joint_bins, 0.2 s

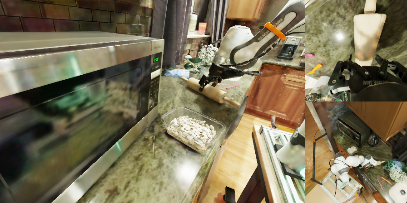R joints -14 -8 -13 -155 -12 162 19, 423 -210 250, 22 -15 -96, 59 81 1, 88. Camera 386 642 567, 35 -81 -46, -90 -43 7

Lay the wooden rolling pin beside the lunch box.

129 128 127 128 127 127 127 140
